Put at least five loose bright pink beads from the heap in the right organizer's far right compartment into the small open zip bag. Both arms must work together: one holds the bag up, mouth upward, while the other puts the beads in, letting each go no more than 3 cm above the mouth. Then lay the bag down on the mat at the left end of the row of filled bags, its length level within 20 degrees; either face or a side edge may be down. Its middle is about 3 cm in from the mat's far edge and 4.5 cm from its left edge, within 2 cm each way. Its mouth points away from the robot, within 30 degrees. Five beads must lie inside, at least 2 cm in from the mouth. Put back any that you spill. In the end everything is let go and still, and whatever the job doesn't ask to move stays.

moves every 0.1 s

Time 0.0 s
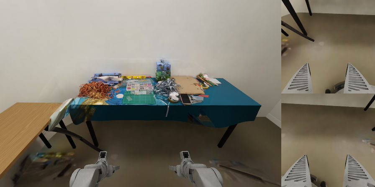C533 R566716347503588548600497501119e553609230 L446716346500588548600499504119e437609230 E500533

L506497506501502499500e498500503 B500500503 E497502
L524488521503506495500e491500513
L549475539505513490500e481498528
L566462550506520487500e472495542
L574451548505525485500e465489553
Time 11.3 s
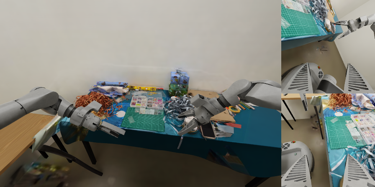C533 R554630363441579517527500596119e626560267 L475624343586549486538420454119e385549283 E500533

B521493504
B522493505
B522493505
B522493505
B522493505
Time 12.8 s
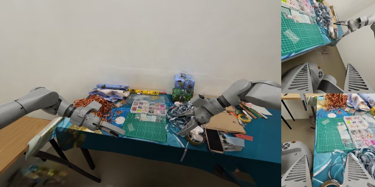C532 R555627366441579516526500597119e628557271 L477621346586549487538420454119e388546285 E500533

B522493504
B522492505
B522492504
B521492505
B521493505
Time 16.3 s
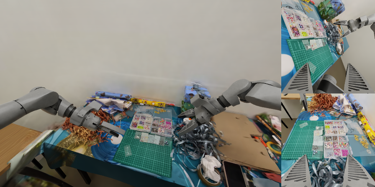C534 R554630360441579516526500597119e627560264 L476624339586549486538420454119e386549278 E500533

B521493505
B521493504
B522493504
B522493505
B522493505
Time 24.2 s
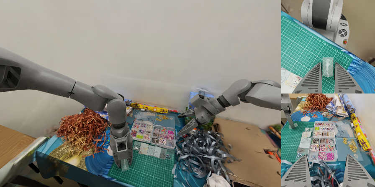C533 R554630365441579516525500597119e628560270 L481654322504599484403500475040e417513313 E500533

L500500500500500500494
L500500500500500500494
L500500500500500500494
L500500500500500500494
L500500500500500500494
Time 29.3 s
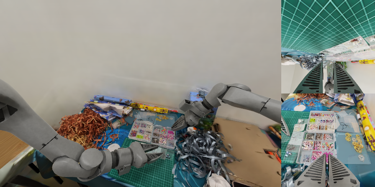C533 R549645370449586510522502598007e619568282 L526643334581542541455500589034e413537312 E500533

R500502502e500494504 L508501501501504496500e492513494
R501497506501500499500 L504504501500504497500
R500498504 L505502501501504497500
R500500502 L505500501501502498500
L505500500501502498500
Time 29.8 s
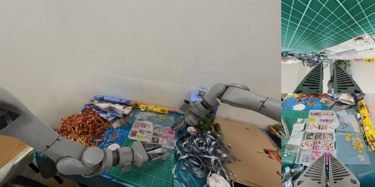C533 R549645371450586510522501598007e619567283 L529643335585538537460500592034e412541311 E500533

R500501501 L505500500501503497500
R500501501 L505500500501503497500
R500501501 L505500500501502498500
R500501501 L505500500500502498500
R500501501 L504500500500502498500
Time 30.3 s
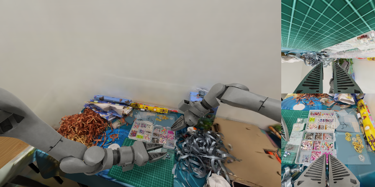C533 R549646371450586510522501598007e619567283 L531643335588534534464501593034e413544311 E500533

R500502501 L503500501
Re500495504 L504500501500501499500
Re501494504 L504500500501502498500
R501495505501500499500 L503500501
R500497504 L503500500500502499500
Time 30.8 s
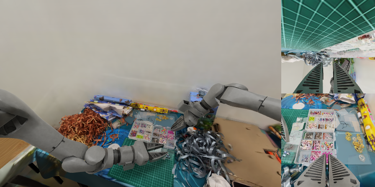C533 R549646371450586510522501598007e619565283 L532643335589532532466500594034e414546311 E500533

L504499500
L503500502500501498500e499506498
L503500501e499507498
R501501501 L502502500500501499500
L503500499501502498500
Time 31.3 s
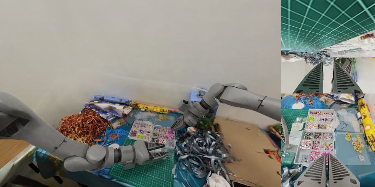C533 R549646372451586510522501598007e619565284 L534643336591529530468501595034e414547311 E500533

L503499500
hold
L502499499
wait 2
R501501501
R502502502
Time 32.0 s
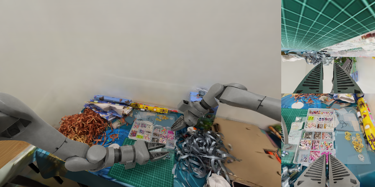C533 R549647372451587510522501598007e619566284 L534643336591528529469500595034e415548311 E500533

R501502501
R500502500
R499503500
R499504500
R499505499
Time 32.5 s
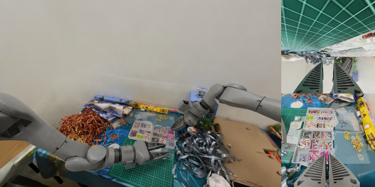C533 R550648373451587510522501598007e619566284 L534643336591528529469500595034e415548311 E500533

R499505499
R499505499
R499504499
R500504498
R500505498
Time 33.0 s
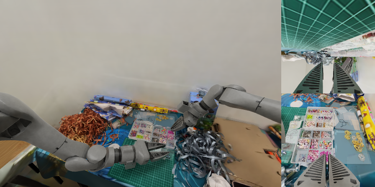C533 R550649373451587510522501598007e618566284 L534643336591528529469500595034e415548311 E500533

R500505498
R499505499e501497501
R499504499e500497502
R500498504
R500500502
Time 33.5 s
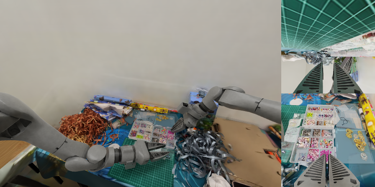C533 R550651372451587510522501598007e618566284 L534643336591528529469500595034e415548311 E500533

R499501501
hold
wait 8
R500501500
R499503500
R499503499
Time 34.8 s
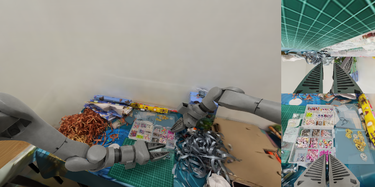C533 R550652372451587510522501598007e618566284 L534643336591528529469500595033e415548311 E500533

R500502499
R500502499
R501502499
R501502499499500500495
R501501500499500500495
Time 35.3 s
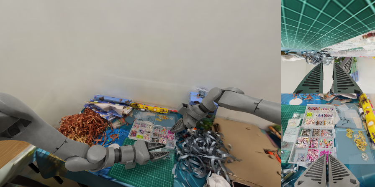C533 R549652372451586510522501598003e618567284 L534643336591528529469500595033e415548311 E500533

hold
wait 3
R501498500500500499505
R501496500
R501490500
R502486501
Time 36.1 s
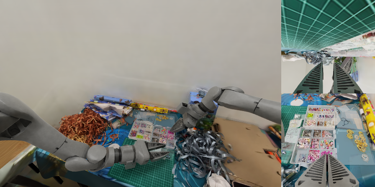C533 R549651372451587509521502598002e618566285 L534643336591528529469500595033e415548311 E500533

R503483502
R502481503
R502481503
R502487503
R502493503
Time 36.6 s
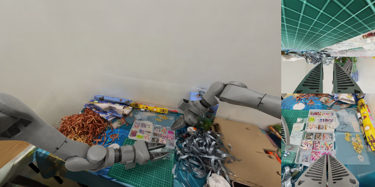C533 R549645372451587509521502598002e619564285 L534643336591528529469500595033e415548311 E500533

R502496502
R502497502
R501498501
R501498501
R501498501
R501498501
R501498501
R501499501
R501499501
R501499502
R501499502
R500499501
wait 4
R497497497501498501500e502499498
R488493485500493505500e505498494
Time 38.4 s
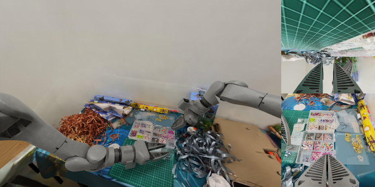C533 R548643371450586508519502598002e620563284 L534643336591528529469500595033e415548311 E500533

R478488468500487509500e508496489
R472485452499482512500e511495484
R472481441499479513500e512494482
R477478439500478514500e512493481
R483478442501480513500e511493481
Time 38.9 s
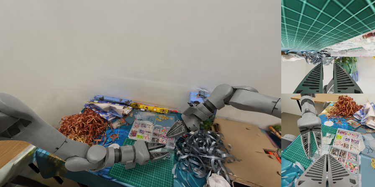C533 R535632346432573489486503599002e625560278 L534643336591528529469500595033e415548311 E500533

R489480453501485511500e509494484
R494488469500491507500e506497489
R499497485500496503500e502499495
R500501494
R500502496
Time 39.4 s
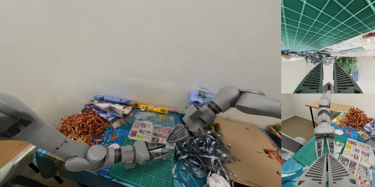C533 R533627337428567482475500597002e627559274 L534643336591528529469500595033e415548311 E500533

R500502496
R500503496
R500503496
R500503496
R500502497
R500502497
R500502498
R500502498
R500502498
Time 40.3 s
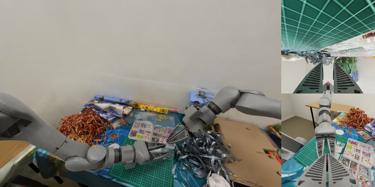C533 R533628336428567481475500597002e627559274 L534643336591528529469500595033e415548311 E500533

hold
hold
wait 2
R500500500500500500514
R500500500500500500507
hold
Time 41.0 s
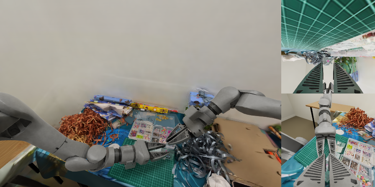C533 R533628336428567481475500597009e627559274 L534643336591528529469500595033e415548311 E500533

hold
hold
hold
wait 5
R502505508499502498500e498501506
R507517528497507494500e491503518
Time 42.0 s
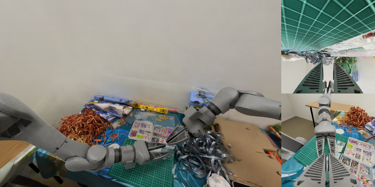C533 R534631337429568481477503597007e626559276 L534643336591528529469500595033e415548311 E500533

R515530553495513488500e483502534
R523535569495516484500e477498545
R530530573496516481500e474492548
R532519566498514482500e475488543
R523507548500509487500e483488529
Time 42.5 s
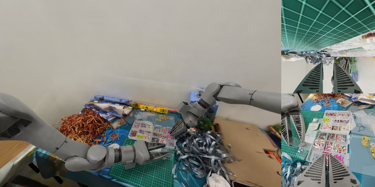C533 R547648364447584490504514599007e616558292 L534643336591528529469500595033e415548311 E500533

R510498525502504494500e492493514
R501495510
R500497503
R501497504
R502497504
R502497504
R501497504
R501497504
R501497504
R501497504
R501497504
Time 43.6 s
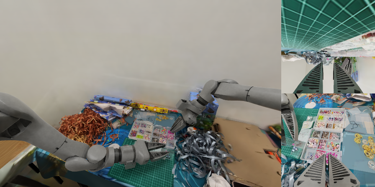C533 R548647368449586492506513599007e615557295 L534643336591528529469500595033e415548311 E500533

R501498503
R501499502
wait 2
R501500502
R502501503
R501502503
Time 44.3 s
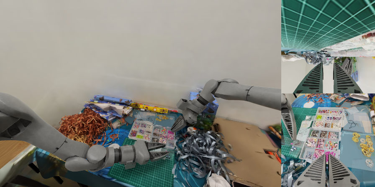C533 R549647370450586493507512599007e615556295 L534643336591528529469500595033e415548311 E500533

R499502501
R498503499
R498504498e499495504
R499504498e499494504
R498499503
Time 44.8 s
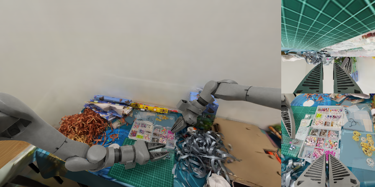C533 R550649370450586493507512599007e614555296 L534643336591528529469500595033e415548311 E500533

R497500501
R498503498
R498504498
R498505497
R498505496
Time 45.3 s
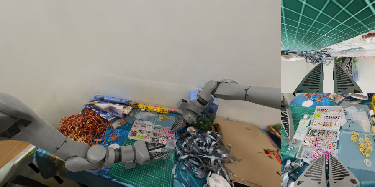C533 R549649371450586493507512599007e614555296 L534643336591528529469500595033e415548311 E500533

R498506496e499496503
R498506496e499495503
R498499502
R498499500
R498501498
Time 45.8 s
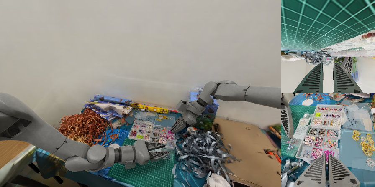C533 R549651370450586493507512599007e614554297 L534643336591528529469500595033e415548311 E500533

R498501498
R498501498
R498501498
R498501498
R498501498
R498501497
R498501498
R498501498
R499500498
R499500498
R499501498
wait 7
R499500499
R499501499
hold
hold
hold
hold
R500501498
R500502498
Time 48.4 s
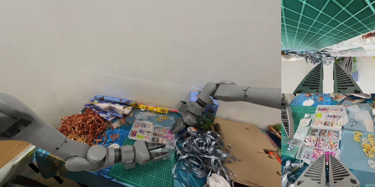C533 R548651370449586493506512599007e614554297 L534643336591528529469500595033e415548311 E500533

R500503498
R500504499
R500504498
R500504499
R500503499499500500495
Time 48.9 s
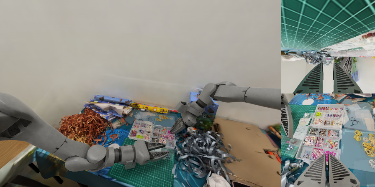C533 R548652369449586492506512599005e614555297 L534643336591528529469500595033e415548311 E500533

R500502499499499500495
hold
hold
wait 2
R501499500
R501497500
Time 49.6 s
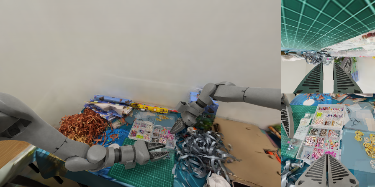C533 R548652369449586492506513599002e614555297 L534643336591528529469500595033e415548311 E500533

R501491500e504489500
R501486501e505486500
R500480503
R500480503
R501482501
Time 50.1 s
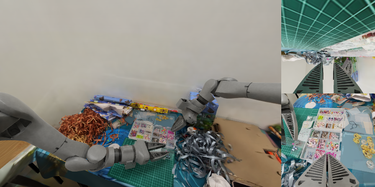C533 R548646369450586491505513599002e615551297 L534643336591528529469500595033e415548311 E500533

R500488501
R500494502
R500497501
R500498501
R500498501
R500498501
R500498501
R500498501
R500498501
R500498501
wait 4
R498498494501498501500e505498495
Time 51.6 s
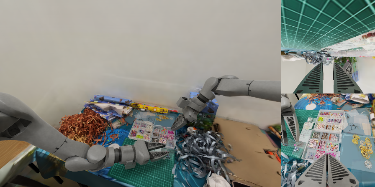C533 R548644369449586491505513599002e616549296 L534643336591528529469500595033e415548311 E500533

R491492477503493506500e513496485
R481485456504487512500e522493473
R473475439505484516500e525492464
R468466434506484519500e524493461
R469464440505486519500e519495464
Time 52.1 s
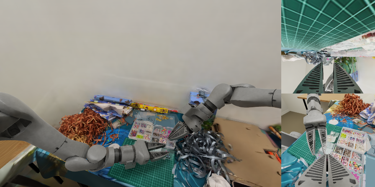C533 R537633343433573483480505598002e626546283 L534643336591528529469500595033e415548311 E500533

R479472460504491513500e511497476
R491487483502496506500e505499489
R498497496
hold
R499501498
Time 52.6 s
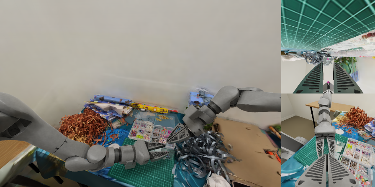C533 R533628336429567481475500597002e628546278 L534643336591528529469500595033e415548311 E500533

R499501498
R499501498
R499501498
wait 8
R500500500500500500508
R500500500500500500508
